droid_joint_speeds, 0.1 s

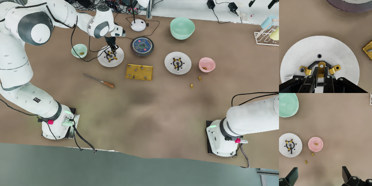R joints 5 -3 -7 -90 0 85 1, 521 -539 510, -2 0 -100, -3 -100 0, 88. L joints -21 24 -8 -119 3 142 12, 514 243 88, -2 -2 -100, -68 -73 3, 15. Camera -230 -12 1044, 40 3 -92, 9 -100 1

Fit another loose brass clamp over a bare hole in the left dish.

[0.00, 0.00, 0.00, 0.00, 0.00, 0.00, 0.00, 0.00, -0.02, 0.04, 0.01, 0.02, 0.01, 0.03, -0.05, 1.00]
